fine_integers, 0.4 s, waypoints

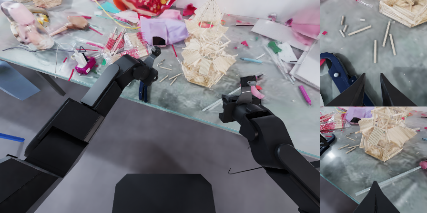R 484 -191 139, 86 16 -49, 18 -98 0, 0. L 645 50 61, 44 -43 -79, -70 -72 0, 23. Base. Camera 217 25 537, 50 0 -87, 0 -100 0
48450,-19125,13864,-26257,-2443,-15348,0,64460,5043,6095,25607,-10382,8802,2309,0,0,0

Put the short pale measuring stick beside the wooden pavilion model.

48453,-19118,13867,-26236,-2453,-15374,0,64800,4575,5481,25649,-10365,8694,2224,0,2,-2
